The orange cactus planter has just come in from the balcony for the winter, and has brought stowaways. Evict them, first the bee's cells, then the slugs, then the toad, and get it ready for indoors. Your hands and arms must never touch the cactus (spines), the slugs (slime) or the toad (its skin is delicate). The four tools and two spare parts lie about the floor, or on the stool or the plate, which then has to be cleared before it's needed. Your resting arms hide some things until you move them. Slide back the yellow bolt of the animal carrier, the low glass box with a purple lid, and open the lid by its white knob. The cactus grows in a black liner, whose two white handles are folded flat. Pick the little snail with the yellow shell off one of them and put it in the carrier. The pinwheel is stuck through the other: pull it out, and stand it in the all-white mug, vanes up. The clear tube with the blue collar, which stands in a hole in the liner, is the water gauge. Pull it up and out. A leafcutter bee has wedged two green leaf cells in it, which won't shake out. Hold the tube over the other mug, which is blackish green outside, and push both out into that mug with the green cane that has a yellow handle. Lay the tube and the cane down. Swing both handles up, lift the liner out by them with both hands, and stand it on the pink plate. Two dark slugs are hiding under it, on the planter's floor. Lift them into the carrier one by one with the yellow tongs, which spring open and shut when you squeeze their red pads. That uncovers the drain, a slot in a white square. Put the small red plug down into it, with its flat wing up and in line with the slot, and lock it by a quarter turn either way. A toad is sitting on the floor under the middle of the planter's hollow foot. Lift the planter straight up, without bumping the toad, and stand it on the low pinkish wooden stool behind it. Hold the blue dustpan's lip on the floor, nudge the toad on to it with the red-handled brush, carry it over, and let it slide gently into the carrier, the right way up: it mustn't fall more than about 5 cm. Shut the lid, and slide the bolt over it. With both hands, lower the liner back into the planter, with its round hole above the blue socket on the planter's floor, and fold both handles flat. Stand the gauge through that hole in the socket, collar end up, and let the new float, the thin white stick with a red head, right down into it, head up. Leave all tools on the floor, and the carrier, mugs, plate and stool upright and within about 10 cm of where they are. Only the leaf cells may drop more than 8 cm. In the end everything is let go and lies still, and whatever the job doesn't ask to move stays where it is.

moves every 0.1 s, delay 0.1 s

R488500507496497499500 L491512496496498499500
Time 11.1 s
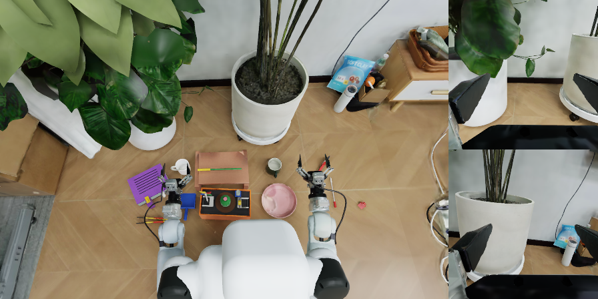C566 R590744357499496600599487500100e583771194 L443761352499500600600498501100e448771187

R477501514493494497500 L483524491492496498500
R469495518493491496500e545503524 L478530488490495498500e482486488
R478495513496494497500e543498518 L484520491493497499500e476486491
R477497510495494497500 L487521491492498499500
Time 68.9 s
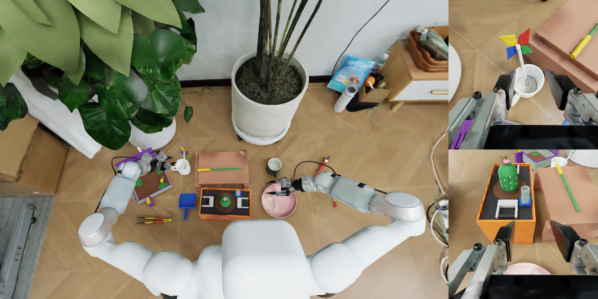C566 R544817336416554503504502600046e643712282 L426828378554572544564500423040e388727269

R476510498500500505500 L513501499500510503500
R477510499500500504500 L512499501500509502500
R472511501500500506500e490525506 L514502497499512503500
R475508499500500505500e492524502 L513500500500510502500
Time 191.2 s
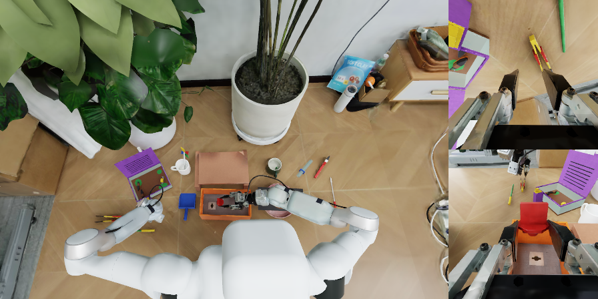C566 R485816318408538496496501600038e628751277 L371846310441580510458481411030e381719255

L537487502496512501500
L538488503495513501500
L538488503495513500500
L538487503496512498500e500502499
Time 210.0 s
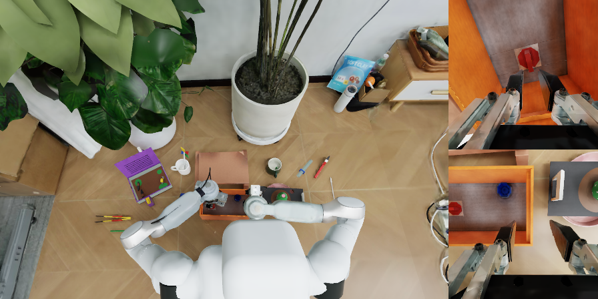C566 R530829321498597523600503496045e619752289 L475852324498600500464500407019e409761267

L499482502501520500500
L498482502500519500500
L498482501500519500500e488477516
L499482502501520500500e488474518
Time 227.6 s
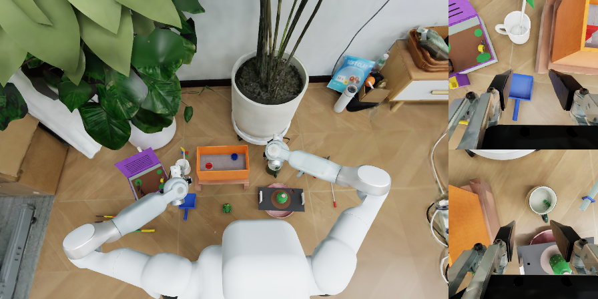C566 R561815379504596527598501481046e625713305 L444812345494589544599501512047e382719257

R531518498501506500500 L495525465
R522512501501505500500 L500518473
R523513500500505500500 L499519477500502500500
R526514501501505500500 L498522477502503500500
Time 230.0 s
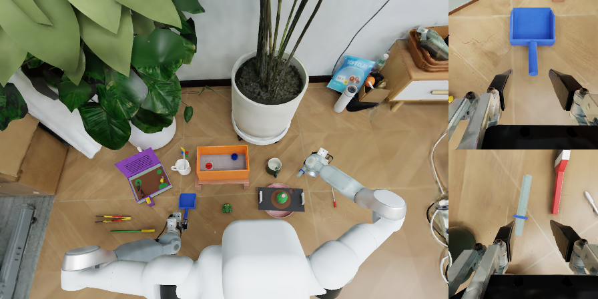C566 R624848377518594530583502444046e638725285 L436854303500587549600501498047e380722243

R534517500501507499500e499512494 L503501499
R525512499501505499500e499511495 L503501499
R517510500501504500500
R516508502501503500500
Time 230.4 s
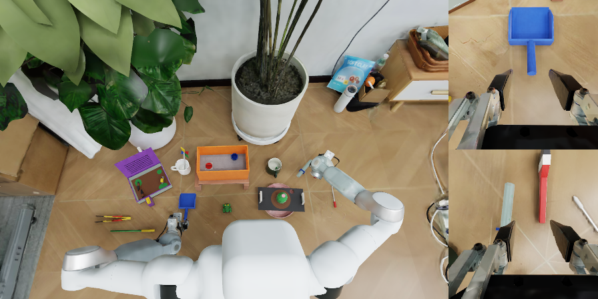C566 R634853376520593529579502439046e638728284 L437854302501587549600500498047e380722243

R517508502501503500500
R514507502
R511505501500502500500
R509504501
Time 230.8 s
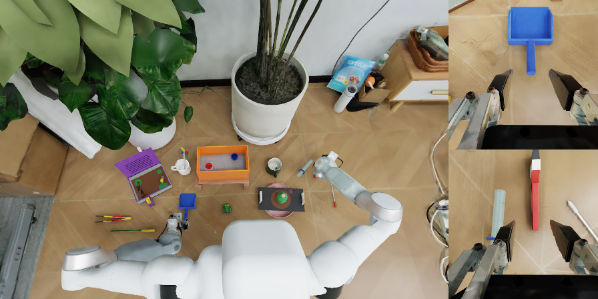C566 R640856376522593529577502436046e637729284 L437854302501587549600500498047e380722243

R507504502501502500500
R506503502
R506503501
R506503502501502500500
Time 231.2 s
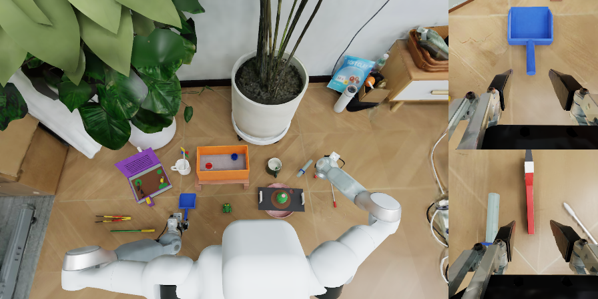C566 R643857376522593529576502435046e637730284 L437854302501587549600500498047e380722243

R505502501
R501501502
R500500502
R500500502
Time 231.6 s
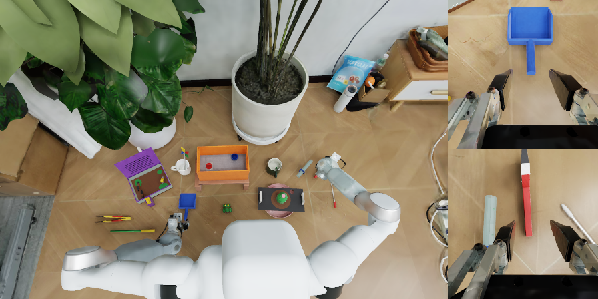C566 R644858376523593529575502434046e637730284 L437854302501587549600500498047e380723243

R500499502
R500499503
R500499502
R499499502
R499499502
R499499502
R499499502
R499500502
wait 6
R502514504500498500493 L501513506500500500494
R505528507500497500493 L502526512500500500494
R508535504499497500494 L501531514500500500495
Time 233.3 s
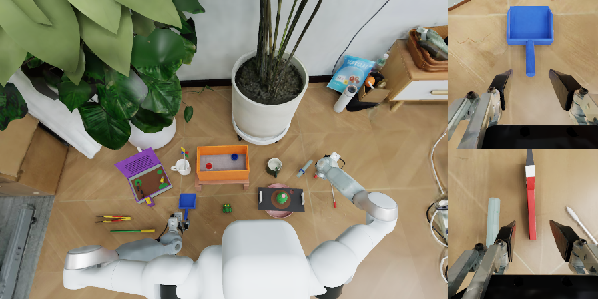C566 R643863379521593531577504436041e634733286 L438859304501587549600500497044e382726245

R511534503499497499500 L499531515
R512533505 L499533516
R509524502 L499523512
R509516501 L497515509
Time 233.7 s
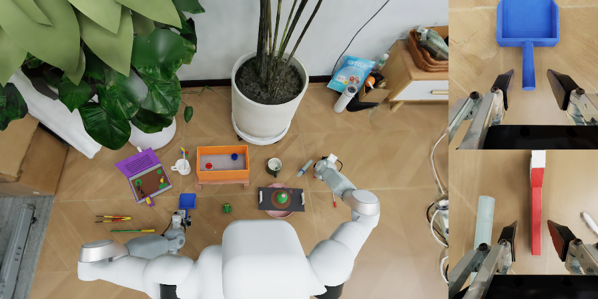C566 R645875382520593531578504438039e626741291 L439871309501587549600500497042e385735249

R509513502499499499500 L498512508
R505509500 L500508506
R504504498 L499502503e501503496
R503501498500500499462 L499499501500500500460e500501495
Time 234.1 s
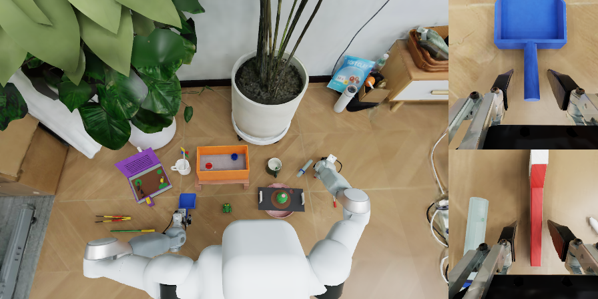C566 R647878383520593531579503439039e622744293 L439874311501587549600501498042e387738250

R501501498500500500462 L500499500500500499460
R500501498499500500472 L500499501500500500468
R500501498499500500488 L498500501500499500484
R500501498499500500488e500503497 L499500501500499500484
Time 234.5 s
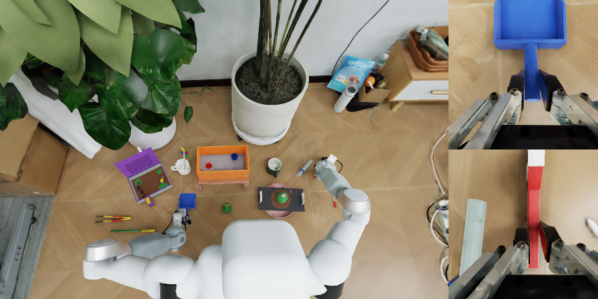C566 R647878383521593531579503438014e622744292 L438874311501587549600500498017e387738249

R500501498500500500488 L500499501500500500484
R500485498 L500483501
R500469498 L500467501
R500458502 L501456503
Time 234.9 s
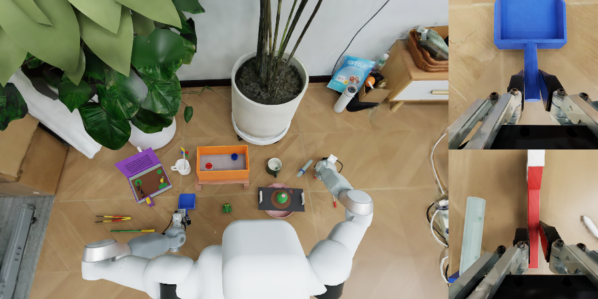C566 R649873381521593530578502438014e626742290 L438869310500587548600501498017e385735248

R495457504 L504455504
R494474502 L504472503
R495491502 L503489504
R497500499 L501498502
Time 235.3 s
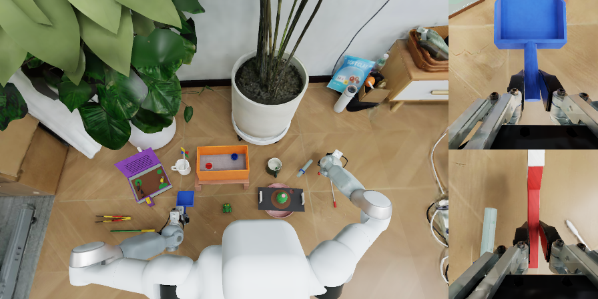C566 R648862383521593531579503438014e633734287 L438858311501587549600500498017e382728246

L500498501
Re500504497 L500498501
Re500504497 L500498501
R499501498 L500499502
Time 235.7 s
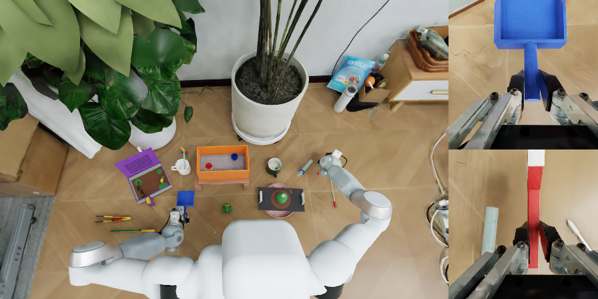C566 R647862383520593531579503438014e633735287 L439858311501587549600500498017e382728246

R500501498 L500499502
hold
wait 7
R491489495499497500490 L501499493500505500490
R483477490498495500490 L502499487500510500490
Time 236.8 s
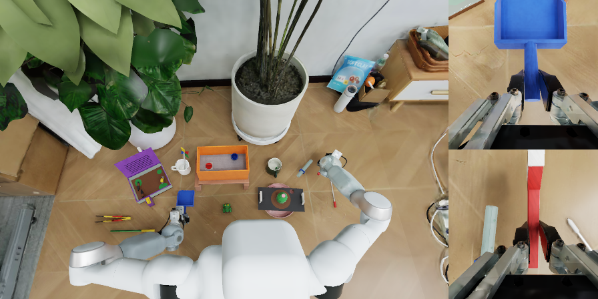C566 R647861381521593530579502439014e634734285 L439857311502587550600500495017e382727246

R476470491498494501490 L501501481499512500490
R481480496499495501490 L501502486499507500490
R481481495499495501490 L501502485499507501490
R481476490499495501490 L503501483499511501490
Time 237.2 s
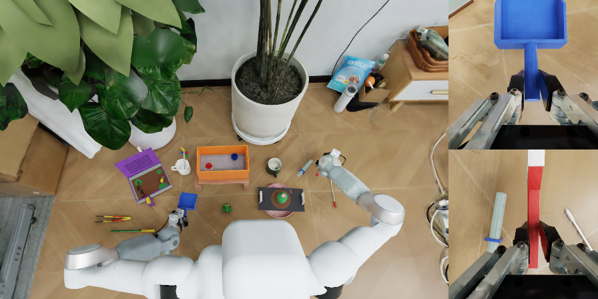C566 R640852377518594528583500445014e639728281 L439857307508587549598501482017e380723244

R477471490499494501490 L502501479499512500490
R483481494499496501490 L501501486499507500490
R481480495499496501490 L501501485499507500490
R480475491499495501490e508493488 L503500484499510500490
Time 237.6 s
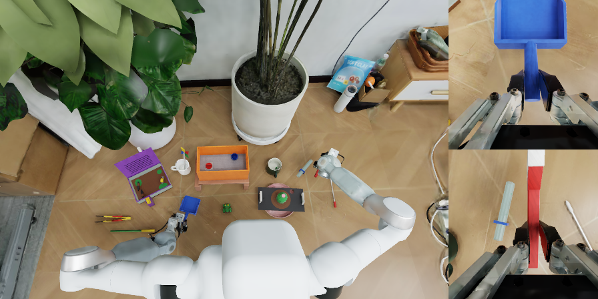C566 R633844373516595527587499450014e643723277 L440857301515587547595501469017e379720242

R476470491499494501490e509491486 L501501480499512501490
R483481495499496501490 L501501486499508501490
R481483493499495501490 L502502486499507500490
R479478490499495501490 L505501485499510500490
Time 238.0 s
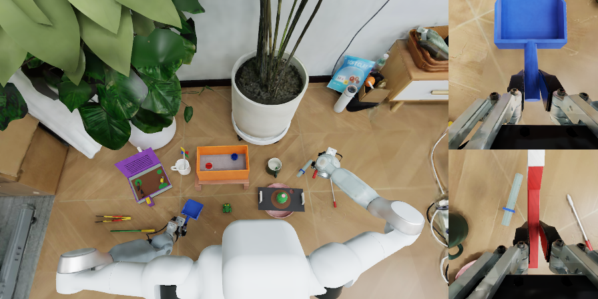C566 R626835370514595526590499456014e646720274 L441857296521587544590501456017e379718241

R473473488499494501490 L504501482499512501490
R481482494499496501490 L501501488499507501490
R479486493499496501490 L504501492499507500490
R476485488499495500490 L508501493500510500490
